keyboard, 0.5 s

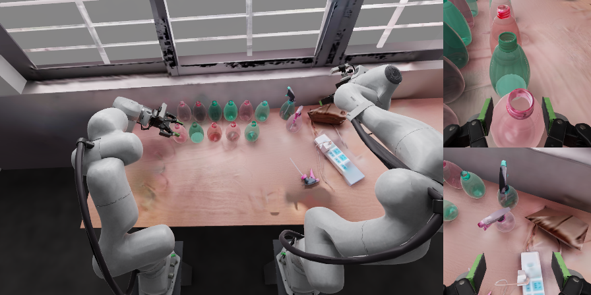R 472 902 747, -21 87 44, 91 0 43, 88. L -244 1126 737, 86 50 -13, -13 -4 -99, 67. Camera 1219, -2 87 49, 100 2 0

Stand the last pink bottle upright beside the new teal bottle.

R> x1 L> a6 r8 w1 z20
